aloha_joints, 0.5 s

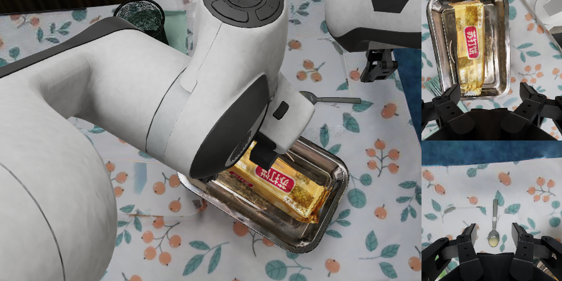R joints -17 14 13 -126 -4 139 45, 548 -293 135, -1 1 -100, -100 3 1, 50. L joints 2 -3 -40 -137 -2 135 49, 386 -49 193, 0 1 -100, -76 65 0, 84. Camera 107 2 872, 40 -4 -92, -9 -100 0
[0.030, -0.048, -0.690, -2.392, -0.039, 2.348, 0.862, 0.99, -0.298, 0.238, 0.222, -2.206, -0.073, 2.432, 0.792, 0.59]

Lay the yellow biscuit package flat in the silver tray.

done
